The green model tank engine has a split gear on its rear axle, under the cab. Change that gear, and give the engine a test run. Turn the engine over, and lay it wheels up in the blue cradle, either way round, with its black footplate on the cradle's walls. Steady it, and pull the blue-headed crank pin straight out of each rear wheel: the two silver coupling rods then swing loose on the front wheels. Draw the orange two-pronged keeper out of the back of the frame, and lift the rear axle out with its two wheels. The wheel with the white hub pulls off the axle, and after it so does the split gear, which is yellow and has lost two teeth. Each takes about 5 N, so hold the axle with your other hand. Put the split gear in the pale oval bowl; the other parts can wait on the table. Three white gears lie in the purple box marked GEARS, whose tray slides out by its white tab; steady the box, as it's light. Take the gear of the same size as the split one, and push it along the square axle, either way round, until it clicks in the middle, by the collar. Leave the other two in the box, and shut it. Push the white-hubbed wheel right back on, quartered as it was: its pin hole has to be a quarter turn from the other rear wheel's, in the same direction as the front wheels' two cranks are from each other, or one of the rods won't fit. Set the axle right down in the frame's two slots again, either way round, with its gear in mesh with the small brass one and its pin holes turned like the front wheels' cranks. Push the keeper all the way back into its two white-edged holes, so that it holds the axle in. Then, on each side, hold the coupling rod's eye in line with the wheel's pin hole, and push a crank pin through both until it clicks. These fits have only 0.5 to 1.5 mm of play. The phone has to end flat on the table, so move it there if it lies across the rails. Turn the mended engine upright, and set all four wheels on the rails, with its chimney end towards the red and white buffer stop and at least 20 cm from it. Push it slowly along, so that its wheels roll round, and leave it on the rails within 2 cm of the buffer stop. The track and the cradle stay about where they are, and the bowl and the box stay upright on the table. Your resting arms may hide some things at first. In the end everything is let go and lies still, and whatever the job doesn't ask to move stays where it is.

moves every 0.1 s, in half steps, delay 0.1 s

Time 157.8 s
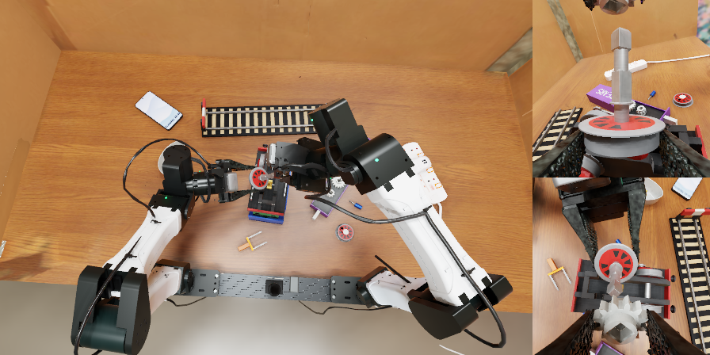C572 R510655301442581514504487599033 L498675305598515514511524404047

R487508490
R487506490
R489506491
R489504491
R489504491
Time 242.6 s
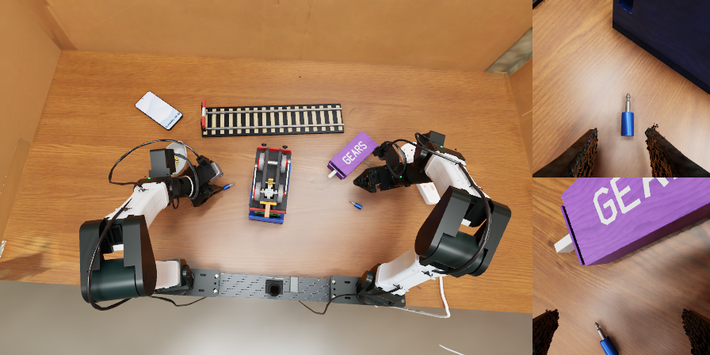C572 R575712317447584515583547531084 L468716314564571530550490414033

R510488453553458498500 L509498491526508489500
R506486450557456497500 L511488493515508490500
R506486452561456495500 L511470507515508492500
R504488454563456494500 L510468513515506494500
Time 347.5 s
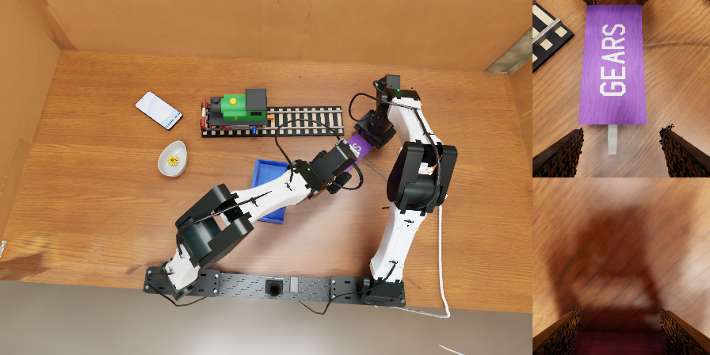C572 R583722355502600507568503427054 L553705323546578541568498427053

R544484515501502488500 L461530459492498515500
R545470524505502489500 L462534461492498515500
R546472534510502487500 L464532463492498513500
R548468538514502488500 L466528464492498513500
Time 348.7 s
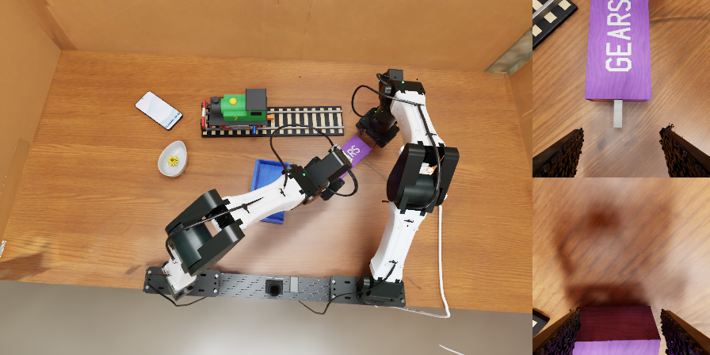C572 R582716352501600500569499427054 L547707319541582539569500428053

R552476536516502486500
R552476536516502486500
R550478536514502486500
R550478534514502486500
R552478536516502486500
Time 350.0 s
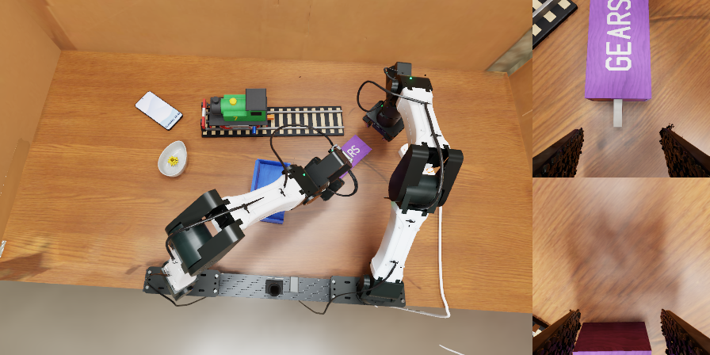C572 R588712357507600507569500427054 L547707319541583539569500428053

R498504500
R498504498
R498504498
R498504498
R498504498
R498504498
R498504498
R498504498 L500522504500502498488
R498504498 L499546508500502498488
R498504498 L493570507500502502494
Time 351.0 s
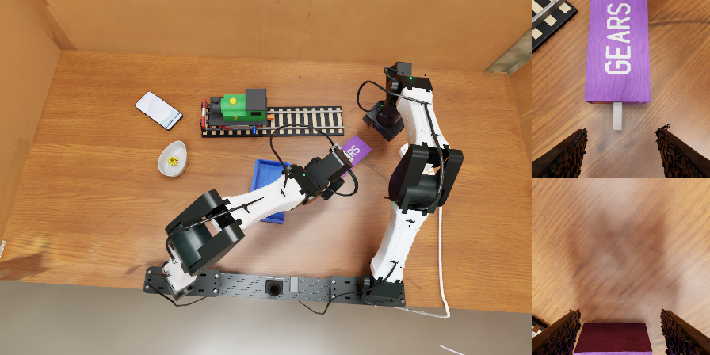C572 R588712357507599507569500427054 L548706319543581541569500428045

R498504498 L482600500495502509500
R498504498 L484602502493504511500
R498504498 L489588507495504509500
R498504498 L494562513495502507500
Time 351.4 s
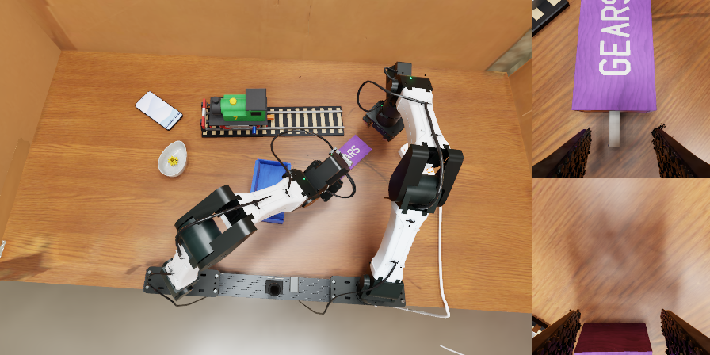C572 R588712357507599507569500427054 L550715320543580541569500427042

R498504498 L498544518495502505500
R498504498 L503528523
R498502498 L511514529
R498504498 L510508531
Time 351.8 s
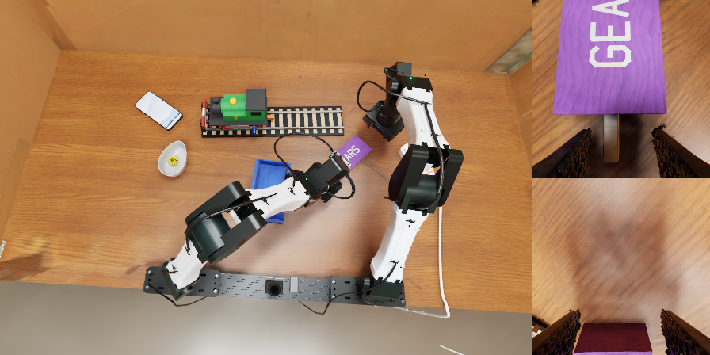C572 R588712357507599507569500427054 L551720321542582539568500427042

L509510529
L507514527
L509514529
L509512529
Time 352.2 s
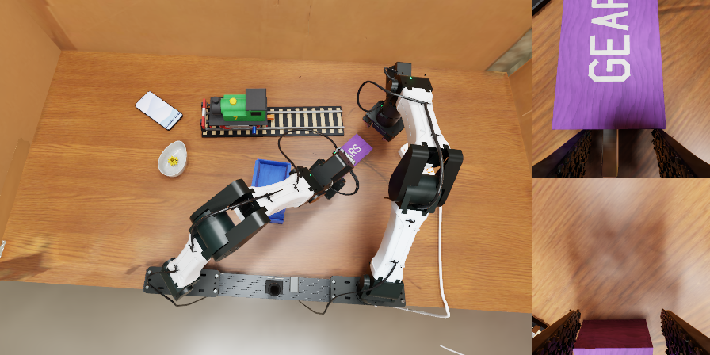C572 R588712357507600507569500427054 L553720323542582539568500427042

L508510531
L501508522
L496506516
L487504507
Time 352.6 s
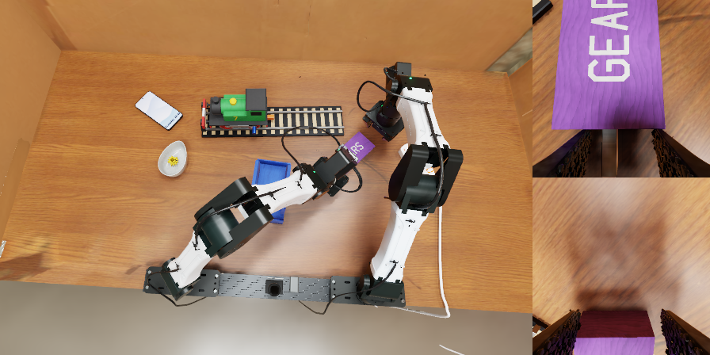C572 R588712357507600507569500427054 L555720325542582539568500427042

L482500500500498502500
L473492491
L466484484
L462454477
L462428477
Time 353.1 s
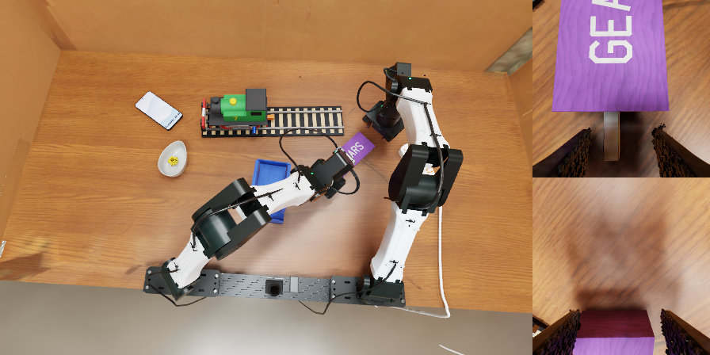C572 R588712357507600506569500427054 L552720323540583538568500427042

L464414478
L464414478
L472448483
L481478490
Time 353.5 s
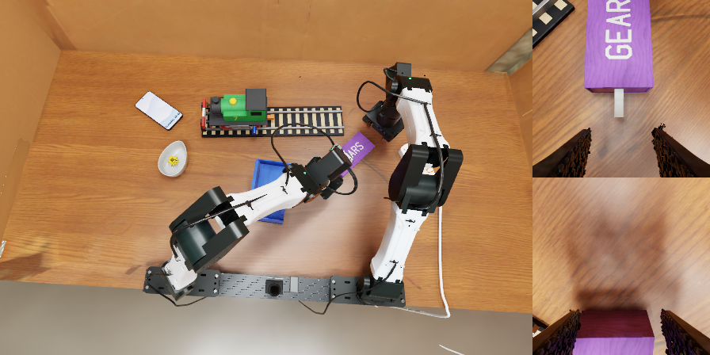C572 R588712357507600506569500427054 L548707320542582539568500427042

L485502492
L485508492
L489504495
L492500497
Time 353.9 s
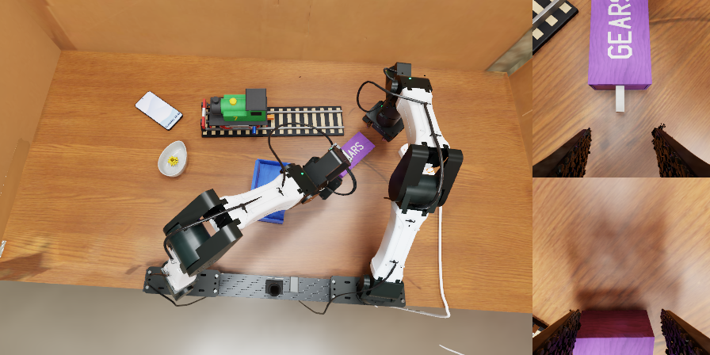C572 R588712357507600506569500427054 L547706319542582539568500427042

L496494500
L498494502
L498496502
hold
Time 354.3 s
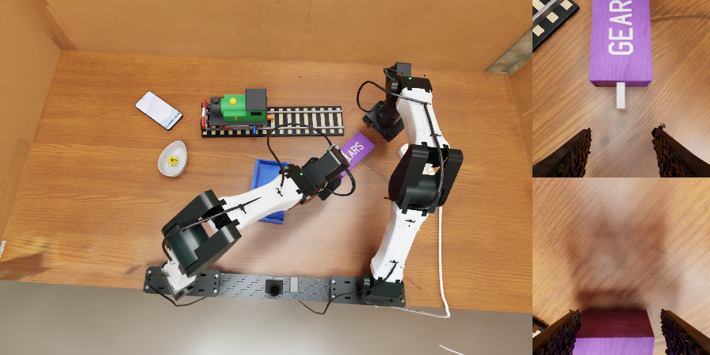C572 R588712357507600506569500427054 L546706319541582539568500427042

hold
hold
hold
hold
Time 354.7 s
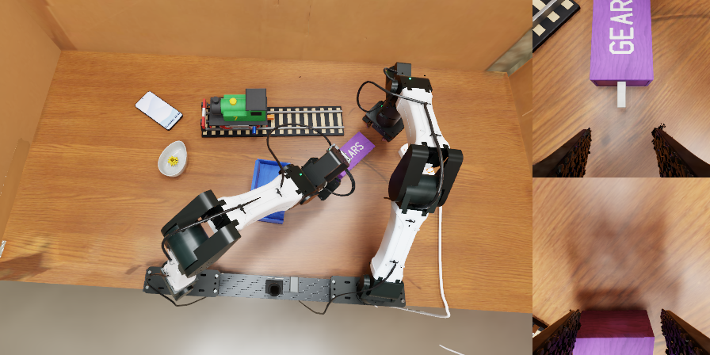C572 R588712357507600506569500427054 L545706319541582539569500427042

hold
hold
hold
hold
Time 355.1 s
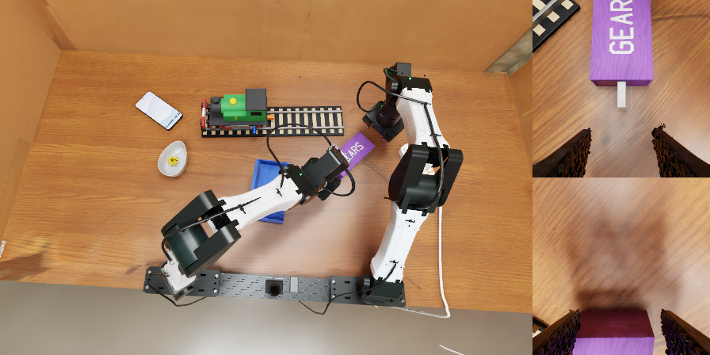C572 R588712357507600506569500427054 L545706319541582539569500427042

hold
hold
hold
hold
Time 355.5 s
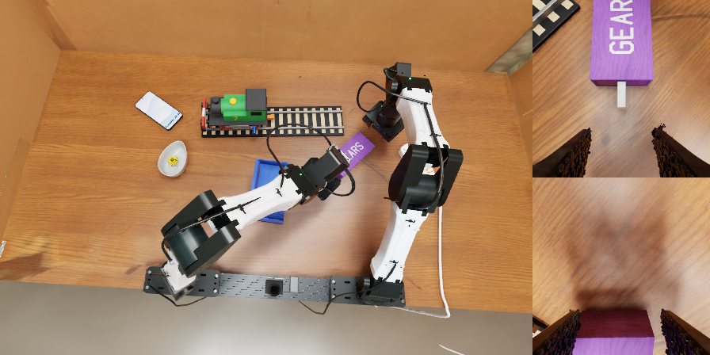C572 R588712357507600506569500427054 L545706319541582539569500427042

done
